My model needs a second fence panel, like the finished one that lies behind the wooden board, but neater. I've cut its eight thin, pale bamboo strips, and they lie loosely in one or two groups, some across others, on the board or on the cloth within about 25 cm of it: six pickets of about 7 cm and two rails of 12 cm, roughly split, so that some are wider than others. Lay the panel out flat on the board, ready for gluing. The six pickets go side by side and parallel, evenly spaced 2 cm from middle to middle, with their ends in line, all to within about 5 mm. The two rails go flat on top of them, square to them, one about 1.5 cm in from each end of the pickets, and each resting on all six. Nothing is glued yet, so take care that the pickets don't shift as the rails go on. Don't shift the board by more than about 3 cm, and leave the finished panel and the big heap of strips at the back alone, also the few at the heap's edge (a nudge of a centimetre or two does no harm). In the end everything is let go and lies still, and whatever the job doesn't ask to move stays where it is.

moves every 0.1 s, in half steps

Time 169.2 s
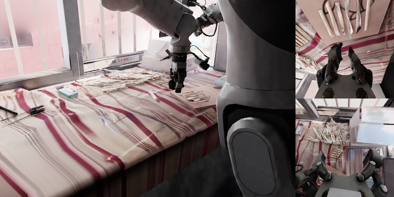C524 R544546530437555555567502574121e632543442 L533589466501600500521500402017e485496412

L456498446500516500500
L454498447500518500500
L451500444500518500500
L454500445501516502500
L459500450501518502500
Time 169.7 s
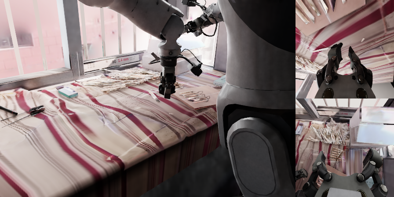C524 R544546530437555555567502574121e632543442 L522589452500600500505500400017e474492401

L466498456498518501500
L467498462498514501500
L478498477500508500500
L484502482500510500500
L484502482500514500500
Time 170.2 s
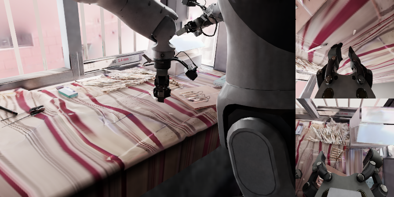C524 R544546530437555555567502574121e632543442 L516589445501600500492500400017e469490395

L484502482500512500500
L485502486500510500500e492472502
L488502489501508502500e495468510
L488502493501510504500
L494506494500514500500
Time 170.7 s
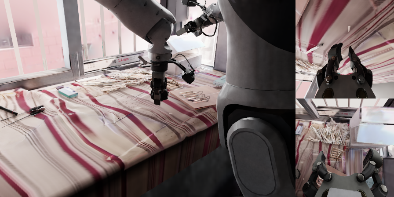C524 R544546530437555555567502574121e632543442 L514591442501600500483500401017e467485395

L493508492500516500500
L491506492500512500500e501474516
L494502495e503474518
L492498502
hold
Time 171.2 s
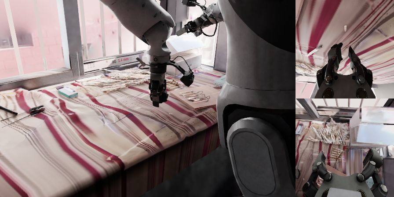C524 R544546530437555555567502574121e632543442 L513592441501600500476500403017e467483396

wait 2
L498514501
L498528501
L499532496
L501528498e512502519
L501522498e511494522
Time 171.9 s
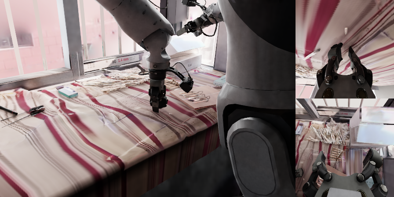C524 R544546530437555555567502574121e632543442 L513598441501600500476500403017e469485398

L498514499
L498510499
L500508500
L501506498
L501506498e506492513
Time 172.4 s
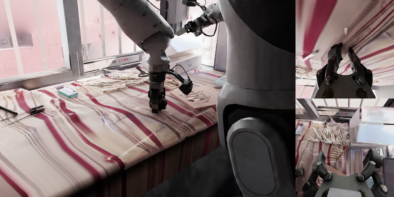C524 R544546530437555555567502574121e632543442 L512599441501600500476500403017e470484400

L501506498500500500483e506492513
L499506496499500502483
L500506492498500501493
L500504494
L500504492
L500504492
L498496492
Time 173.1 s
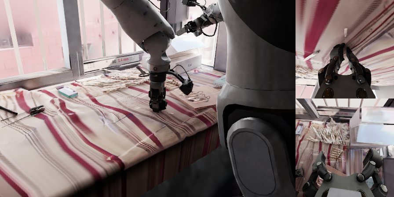C524 R544546530437555555567502574121e632543442 L513599441500600501476501403004e470483401

L498486492
L499468496
L498456501
L499470504
L499490502
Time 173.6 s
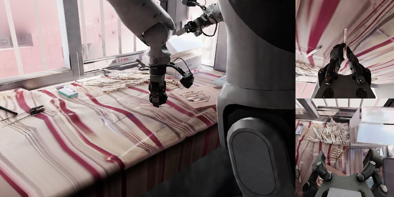C524 R544546530437555555567502574121e632543442 L513593441500600500476500403004e469479401

hold
hold
L512486511498512501497
L526472523498528501497
L545476545502536499497
L553490551502534499497
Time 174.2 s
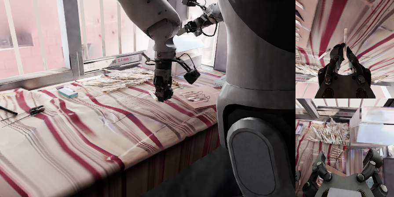C524 R544546530437555555567502574121e632543442 L519589446500600499457499409004e473476407

L558498551502534499497e559480570
L559500549502534499497e565472570
L551498549501536504497
L551500549501536502497
L532500530502520501497
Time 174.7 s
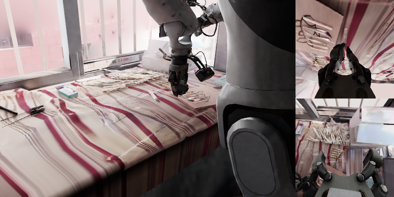C524 R544546530437555555567502574121e632543442 L533589457500600500433500426004e488473421

L532500530501520502497e555476535
L545500536500528500497e572474543
L529496533502522501497
L520502525501520502497
L525504528501524502497
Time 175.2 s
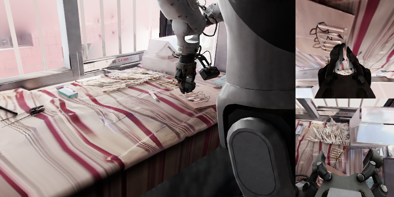C524 R544546530437555555567502574121e632543442 L541589464501600499419500441004e499471428

L528502523501520502497
L515510516501520502497
L513516515500520500497
L510516512500518500496
L508512506500514500497
